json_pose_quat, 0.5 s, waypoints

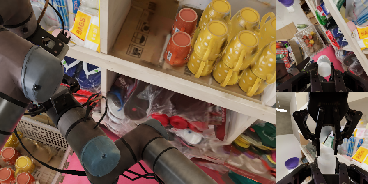R 409 210 147, 74 61 -28, 63 -77 0, 50. L 409 210 187, 0 -1 -100, 67 -74 1, 37. Camera 8 -2 854, 48 -6 -88, 3 -100 8
{"right": {"position": [0.409, 0.210, 0.147], "rotation": [0.203, -0.754, -0.269, -0.564], "gripper": 0.050}, "left": {"position": [0.409, 0.210, 0.187], "rotation": [0.005, 0.933, 0.359, 0.001], "gripper": 0.037}}

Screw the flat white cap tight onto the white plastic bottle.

{"right": {"position": [0.409, 0.210, 0.148], "rotation": [0.203, -0.754, -0.268, -0.565], "gripper": 0.011}, "left": {"position": [0.408, 0.210, 0.190], "rotation": [0.005, 0.940, 0.340, 0.000], "gripper": 0.000}}
